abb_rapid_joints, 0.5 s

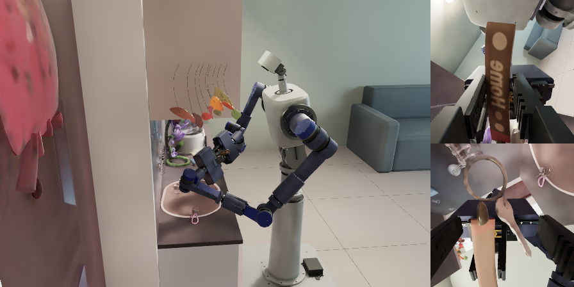R joints -57 84 32 -123 3 49 135, 363 106 189, 56 81 -16, -44 13 -89, 59. L joints 37 86 -70 -74 -125 104 130, 343 146 219, -62 -76 19, -42 12 -90, 20. Camera 534 1778 871, -9 -93 -34, -100 10 0
T_ROB_R: MoveAbsJ [-57.2,84.2,31.7,-123.5,3.2,49.1,134.8], vmax, fine, tool0;
T_ROB_R: g_MoveTo 59.3;
T_ROB_L: MoveAbsJ [37.0,86.3,-70.2,-73.5,-124.7,104.0,130.3], vmax, fine, tool0;
T_ROB_L: g_MoveTo 19.7;

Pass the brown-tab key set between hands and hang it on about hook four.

T_ROB_R: MoveAbsJ [-56.3,84.8,31.7,-122.0,4.0,48.4,134.6], vmax, fine, tool0;
T_ROB_R: g_MoveTo 0.0;
T_ROB_L: MoveAbsJ [37.0,86.4,-70.2,-73.5,-124.7,103.9,130.5], vmax, fine, tool0;
T_ROB_L: g_MoveTo 0.0;
